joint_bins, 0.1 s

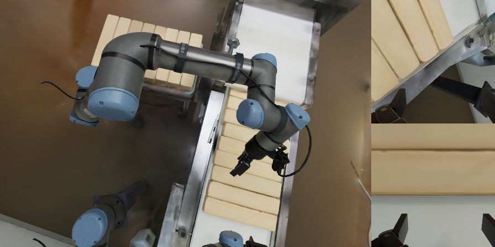R joints -98 -114 -99 -53 110 -78, 603 -442 114, 12 32 -94, 94 -35 0, 87. L joints -105 -126 -58 -103 56 37, 579 -135 259, -37 -48 -79, -61 -52 60, 88. Camera 343 -76 969, 7 19 -98, 99 -9 6

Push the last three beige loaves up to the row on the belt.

127 138 125 121 128 127 254 128 128 128 128 128 128 255
